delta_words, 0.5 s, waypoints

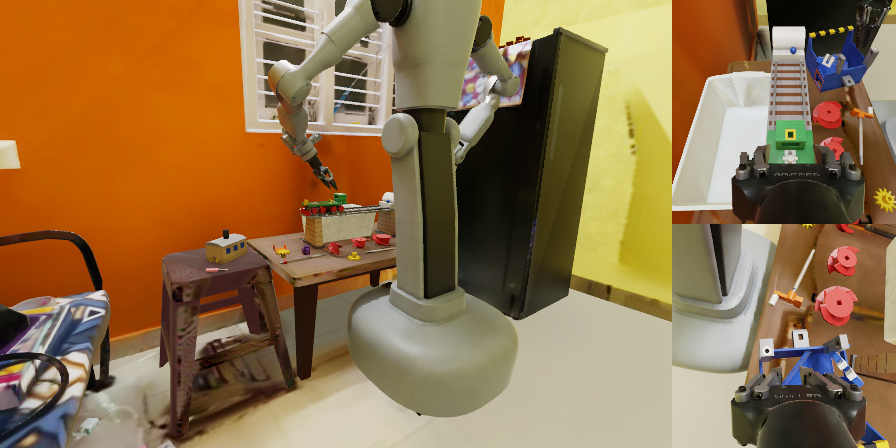R 438 308 1424, -35 93 -13, -68 -15 71, 23. L -13 190 1426, 54 78 31, 52 -1 -86, 59. Camera 450, 0 25 97, 100 -1 0

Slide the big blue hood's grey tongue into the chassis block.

R right 60 down 25 away 12 tipnear 2 ccw 4 tipright 11 close 1 L right 0 open 1
